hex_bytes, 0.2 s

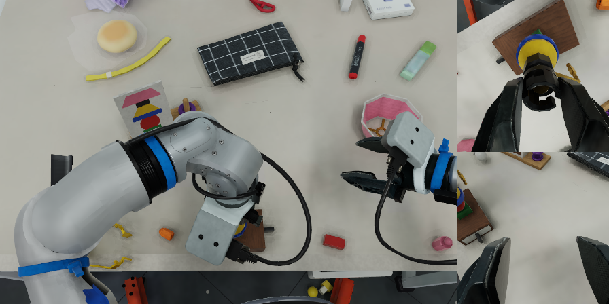R 193 499 229, -71 57 42, 51 0 86, 59. L 5 522 154, 0 100 1, -90 0 43, 29. Camera 671, 0 90 44, 100 0 0

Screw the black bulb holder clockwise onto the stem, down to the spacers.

80080080080080080049C7FB80280180980D868FE5
